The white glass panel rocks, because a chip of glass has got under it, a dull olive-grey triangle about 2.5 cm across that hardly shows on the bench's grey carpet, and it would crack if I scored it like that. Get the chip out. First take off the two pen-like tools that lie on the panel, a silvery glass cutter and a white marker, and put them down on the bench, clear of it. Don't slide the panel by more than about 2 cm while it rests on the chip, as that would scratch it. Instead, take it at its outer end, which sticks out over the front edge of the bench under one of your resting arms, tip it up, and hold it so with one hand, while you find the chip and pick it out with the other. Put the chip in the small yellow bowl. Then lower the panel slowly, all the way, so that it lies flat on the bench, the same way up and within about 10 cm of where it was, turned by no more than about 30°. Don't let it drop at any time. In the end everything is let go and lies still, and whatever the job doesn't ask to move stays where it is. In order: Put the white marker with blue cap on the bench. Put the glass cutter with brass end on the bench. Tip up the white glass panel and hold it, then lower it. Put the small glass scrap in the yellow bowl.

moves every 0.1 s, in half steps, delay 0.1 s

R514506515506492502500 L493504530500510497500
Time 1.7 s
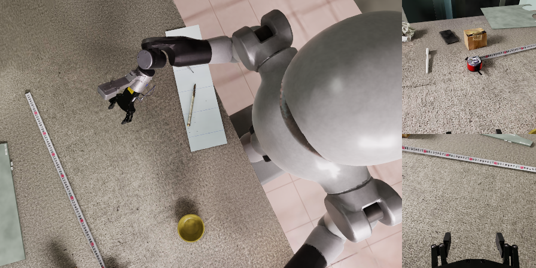C582 R425717300440558446433501575070e536704360 L496715152420559486481499598069e611702201

R526512529513484502500 L485508559500522497500
R530516537518484503500 L485510566500526497500
R531514536516484505500 L487512568500524497500
R532516537518482503500 L487512570500526497500
R530516537518484503500 L487512570501526496500
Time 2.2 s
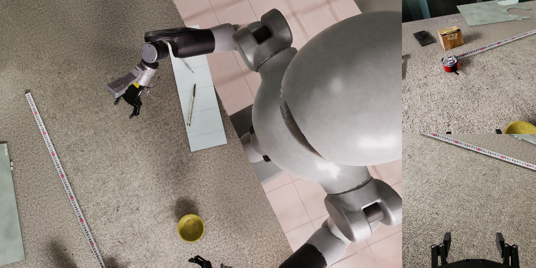C582 R431719306445562444424491565070e540699370 L493717166420560500500499600069e612701199

R528514536518484503494 L488512569499524494494
R531516536517482500494 L487508570500526497494
R531514536517482500500 L487508570498526499500
R528514536516484502500 L487508568498524499500
R529514534516484502500 L489508572500526497500
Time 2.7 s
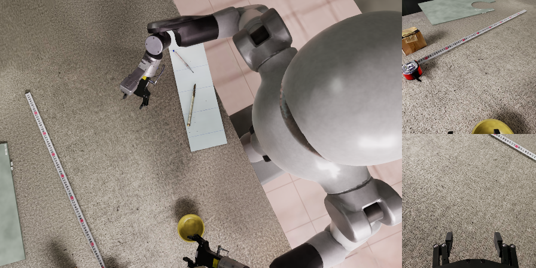C582 R439723314452569446416481550064e543690380 L490720185424563518522499597064e612699194

R529514534517484500500 L488506569500526497500
R529512534517482500500 L489508567498524499500
R529512534517482500500 L491510568498526499500
R529512534517484500500 L493510570498526499500
R529510534517482500494 L492508567498524499494
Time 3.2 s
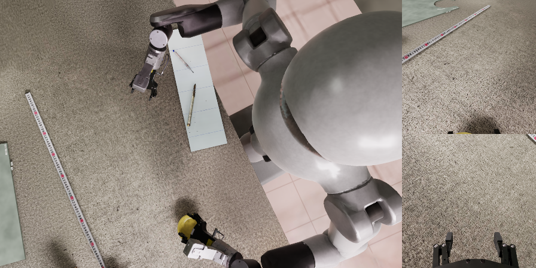C582 R446725322459576449409474533064e546683386 L487722203432564535544498590064e608698190

R529510534517482500494 L491508571498526499494
R528510533517482500500 L493508570498526499500
R529510532517482500500 L494506568498524499500
R528510533516482499500 L493506570500524500500
R528510533516484499500 L494506571500526500500
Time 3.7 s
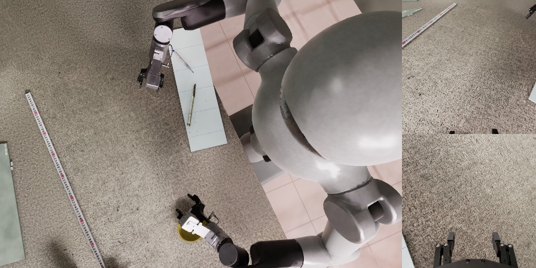C582 R453728330467583455406469513059e548675391 L486724222442565549563498578059e601697187

R525510534516484499500e505454524 L494508571500526500495
R527508530516482499500e502448524 L494506571500526500495
R529510534518482499500 L496506572500524500500
R529508534517482498494 L497506570497524500500
R528506533515482496494 L497506573497526500500e453494492
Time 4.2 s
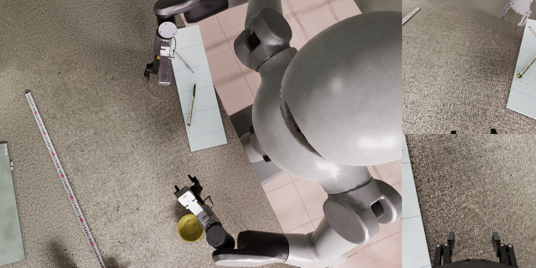C582 R459730339473589462405469494058e550666395 L486726240455565561579497561055e591698187

R526506532517482498500e501456516 L497504570500526500500e449492492
R526506532517482498500e500450517 L498504569500526500500
R529506532517482498500 L500504573499526502500
R528506533515482496500 L499504572499524502500
R527504530515482496495 L500504573497524500494
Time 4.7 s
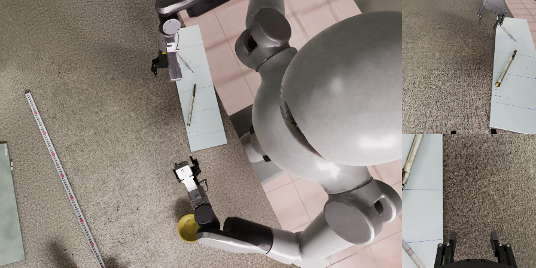C582 R466731347480594471407473475054e551658398 L486728259470566569591498542054e579697188

R526502532515484496495e501466508 L500506573497526500494e438484503
R526500529515484496500e501466508 L501504571499526502500e438480503
R527500530516482495500 L501504566496526502500
R527500530516482495500 L503502572497526500500
R524498531516482495500 L503504572497524500500
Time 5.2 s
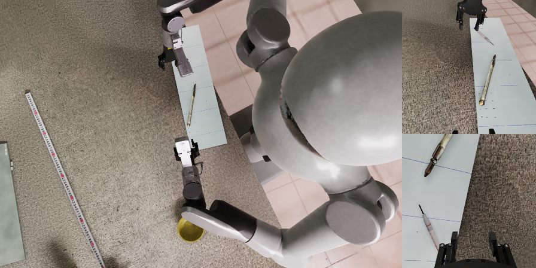C582 R472731354487598482412480457049e552652399 L487730277486567573598498520049e564694191

R526498529515484494500 L504504571496524502500e438476523
R524496528515484494500 L506502572496526502500e433470522
R524496525514484495500 L503502562496524502500
R515496516510490497500 L503502542497516500500
R512498514508494496494 L502502534497512500494
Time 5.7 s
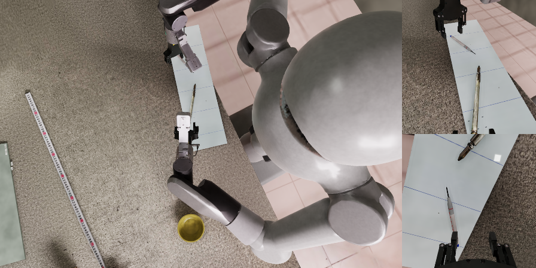C582 R478730361493600493418491443049e552649400 L489731294501569572600499499049e550690198

R512496514508492496494 L502502534496512502494e463474510
R512496511508492496500 L502500534498512503500e462470507
R508498509507494498500 L499502522498510503500
R507498508504494498500 L501502518497506500500
R507498508504494498500 L502500517498506499500
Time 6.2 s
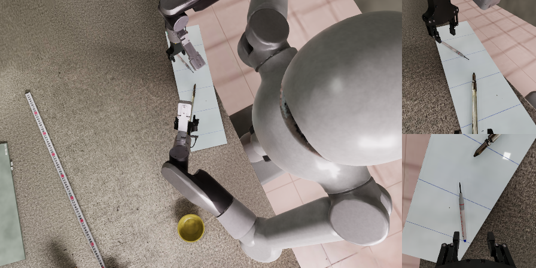C582 R481730364496600499421497439044e552647400 L489731302507570571599500490044e543685202

R505498506 L502500514e479478502
R505498506503498500500 L500500513499504502500e478474496
R505498506504498498500 L498502509498506503500
R505498506504496498500 L499500512
R502500504 L501500508500504500500
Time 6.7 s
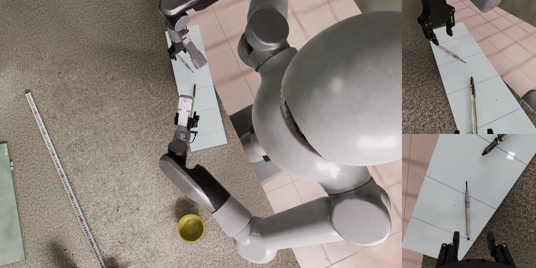C582 R482729366498600502423499436044e553647400 L490731305509571570599501486044e539682203

L502500504e490488500
Le492488497
hold
hold
hold
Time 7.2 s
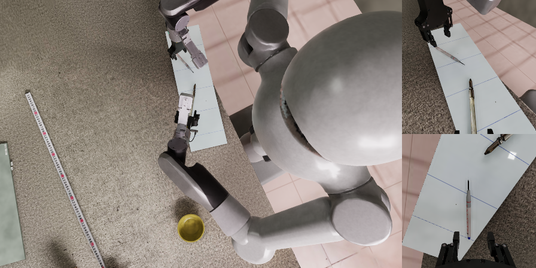C582 R482729366498600503424500436044e552646400 L490731306511571570599501484044e538681204

R504528505 L504524518500498500500
R506558512 L510546537498496499500
R510548510 L516540535
R506540505e497520498 L513532530
R500542503501498498500e494526498 L507534528
R497538498 L510532527
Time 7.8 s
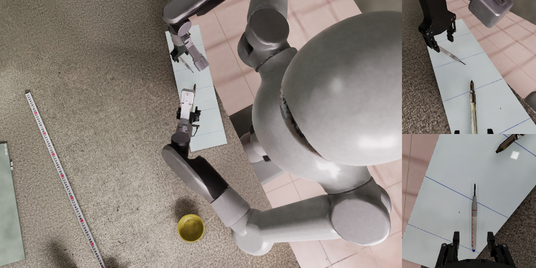C582 R483740368498600503424501435044e552648400 L491739313509571569599500486044e538683209

R497530498 L506526522
R497522500 L505520516
R497518500 L505516514
R497512500499500502476 L504510508500500500479
R498508499499500502476e504512498 L502508504500500500479
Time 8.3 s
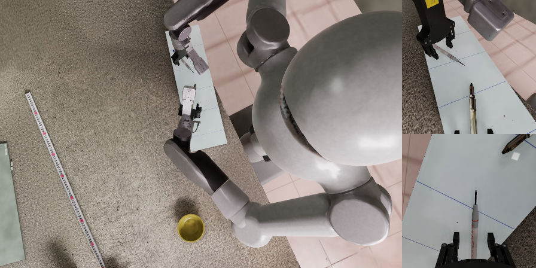C582 R483747368498600503424500435040e549650400 L492744317510571569599500486040e538685213

R500504500500500500465e504512498 L502504501500500500463
R497502498500502500477 L502502501500500500474
R497500500500502500490 L503502502500500500487
R497500500500500500493 L503502502500500500489
R498500499500500500493 L502502501500500500489
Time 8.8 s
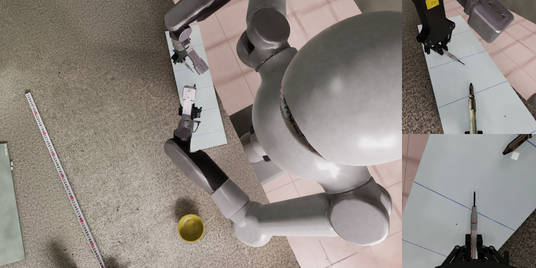C582 R483747368498600503424500435008e550651400 L492745317509571569599500486012e538685213

R498500499500500500493 L502502501500500500489
R498484499 L502486501
R498470499 L502472501
R498448499 L499446502
R500434500 L499430502
R497456500 L499450502
R499486502 L498482499
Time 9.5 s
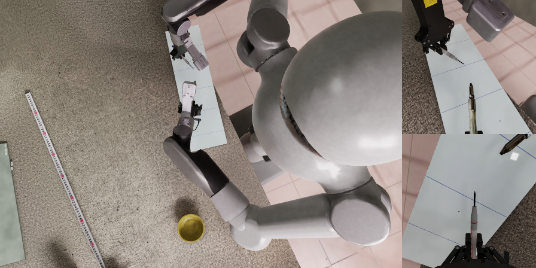C582 R483737368498600503424500435008e553651399 L493735318509572569599500486012e537683211

L500498497
hold
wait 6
R470502497498508503493 L480500480502490501490
R439504494495514506493 L460502460503482502490
R432502494494514508493 L460506457503482502490
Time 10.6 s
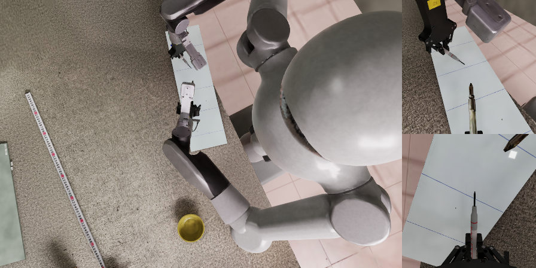C582 R480737368497600502422499438008e551651399 L490734315506571570600501491012e538683209

R432502494496516505493 L459506462502482501490
R428504493498518503493e428486503 L453506460503480500490
R432504491499514504493e430480503 L457508460503482500490
R441512498503518500493 L458520463500480500490
R444516498502522497493 L456524469498478499490
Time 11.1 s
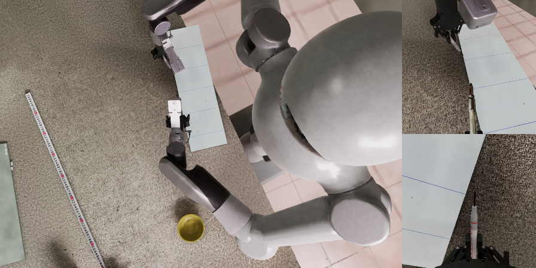C582 R463738366494600500413494451008e536650400 L478735304493570571600503507012e541684204

R445512496502518497493 L462526471498480496490
R467506498501508498493 L481514486500490497490
R480514500503506500493 L492520494500494497490
R486524499502510497493 L492526497498494499490
R487524500504508495493 L492528497498492499490
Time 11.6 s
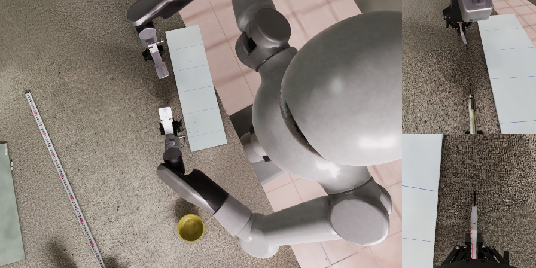C582 R455742366497600501407498462008e524647398 L471740299486571569598501519012e542686205

R486518502504506498493 L496524499
R489512502501504498493 L500518500500496497490
R494510501 L499514502
R496510502 L500514503e496494499
R497512500 L500516503e494494498
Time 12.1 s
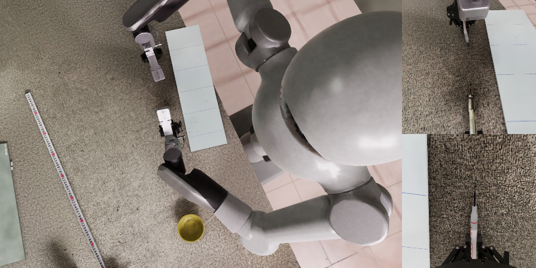C582 R453746366499600503406500466008e517645397 L470744299484571568597500523012e543687206

R497514500 L500516497
R499514502 L500514497
R500508503503500500523 L502508501500502500522
R500502503503500500523 L502506504500502500522
R499500502500500500518 L500502503499500502518
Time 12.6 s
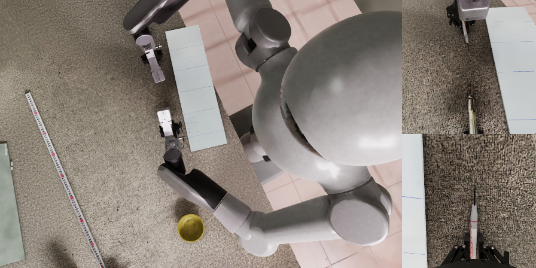C582 R453748366499600503406500466019e516644396 L470747299484571568597500523022e542686206

L500502500
L503504500
L501506498
L501506498
L503506500
L503506500
L501506498
L503506500
L503506500
L503506500
L503506500
L503506500
L501504498
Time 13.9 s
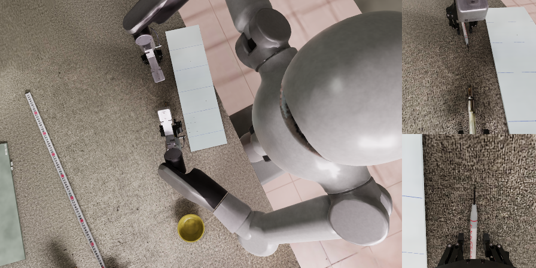C582 R453749366499600503406500466029e516644396 L470746299484571568597501523032e542686206

hold
hold
R502474501497500508500 L501478498
R503448502492498514500 L502454497
R508448509485498526500 L513444490503496502500
R511460518483498532500 L526450479502492504500
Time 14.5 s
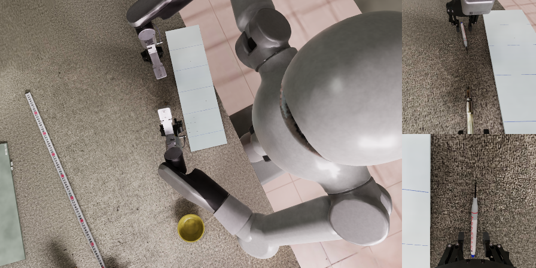C582 R453742367491600499407492464029e527648398 L471741299483572568597501523032e543686204

R530474530483502532500 L539468472502492501505
R535478534485502534500 L543474472503494500505
R547482540488502533500 L547482468501494498500
R551482546490502533500 L548482469500494500500
R557484551492504531505e639532439 L548486469498494499500
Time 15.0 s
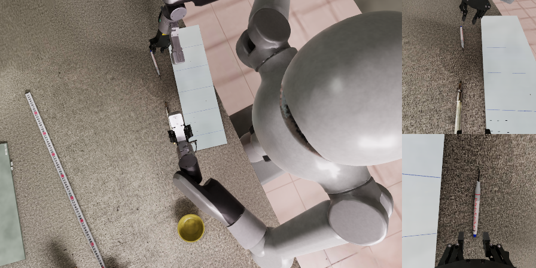C582 R459735373461591485416458466029e560656396 L481734291478571567596502530036e552688193

R559484552492506531505e631538423 L548490469
R536490532492508521500 L529494482
R539492532496506519500 L527496480500496500500
R547486538495504526500 L535492476
R548494539496508519500e561524436 L533494480500498497500
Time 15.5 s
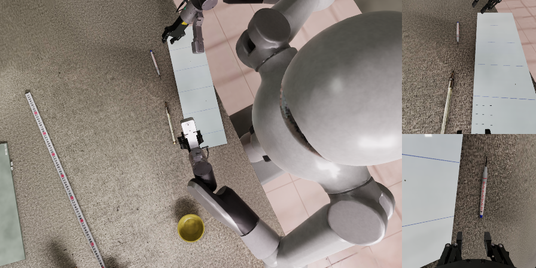C582 R470731382439577480429436471034e585661382 L491732285476572565595502532036e561689186

R550496540496508519500e549528434 L529494482500496497505
R548488539492506527500 L533494480498496499505
R553496540494508521500 L533496480
R553498540496508519500 L531496478498498499500
R557498541493508522500 L535496476498496499500
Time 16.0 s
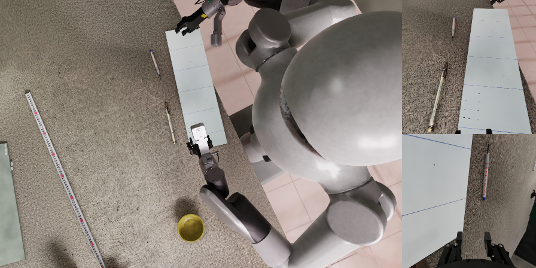C582 R483729391424562480442422478034e597665367 L499731280476573564594501535041e568688181

R556500539494508521500 L533496480
R555508537494510521505e515490484 L534496481500496497500
R558514536492510524505e511484496 L535494476
R559524532494506515500 L533496480498496499500
R548534526494508518500 L531496478498496499505
